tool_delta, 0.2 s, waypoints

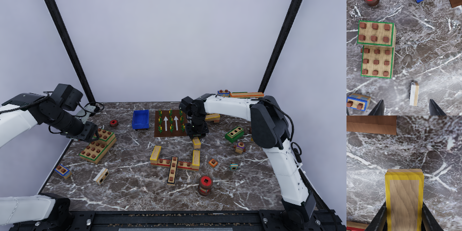R 102 609 536, -1 99 13, 99 0 13, 31. L -328 459 419, 11 91 39, 97 0 -26, 51. Camera 660, -1 65 76, 100 1 0

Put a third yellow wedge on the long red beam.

R452455469497504527469
